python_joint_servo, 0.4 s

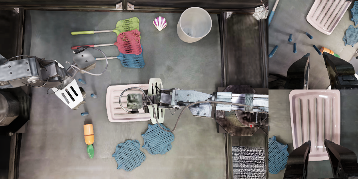R joints -5 3 33 4 35 -9, 29 -78 74, -1 33 -94, 100 4 0, 28. L joints 16 -12 23 -12 65 -22, 52 141 193, -14 -28 -95, -74 -61 28, 28. Camera 0 -9 854, 10 -4 -99, 1 -100 4
right.servo_j([-0.089, 0.049, 0.572, 0.069, 0.605, -0.161])
right.gripper.move(0.028)
left.servo_j([0.283, -0.214, 0.408, -0.209, 1.139, -0.380])
left.gripper.move(0.028)

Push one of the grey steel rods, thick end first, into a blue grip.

right.servo_j([-0.087, 0.047, 0.565, 0.073, 0.605, -0.166])
right.gripper.move(0.027)
left.servo_j([0.367, 0.025, 0.168, -0.293, 1.401, -0.484])
left.gripper.move(0.027)
